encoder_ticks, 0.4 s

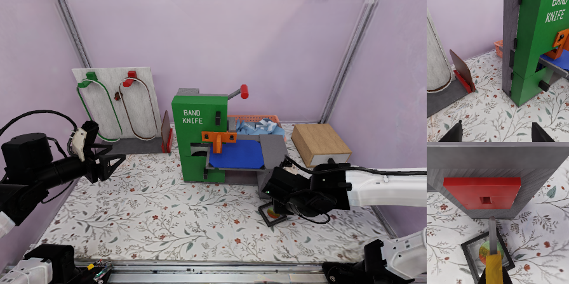R joints 66 77 50 -47 32 61, 192 -201 110, 60 -1 -80, -2 -100 0, 11. L joints -4 36 32 -15 32 10, 252 292 252, 76 -59 -26, -62 -79 -1, 67. Camera -174 6 647, 77 1 -64, 0 -100 -1
2803,2925,2613,1510,2413,2740,11,2005,2455,2416,1873,2411,2161,67

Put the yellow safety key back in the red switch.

2787,2947,2635,1524,2418,2730,0,2005,2455,2416,1873,2411,2161,66
